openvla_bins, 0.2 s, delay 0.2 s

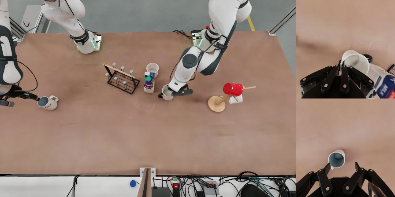R -771 2 860, 2 35 94, -99 -14 7, 88. L 187 -54 911, -1 34 94, -99 10 -5, 8. Camera 938, -2 -34 -94

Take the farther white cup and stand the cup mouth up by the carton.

128 133 144 128 127 128 116 128 132 137 127 125 129 0
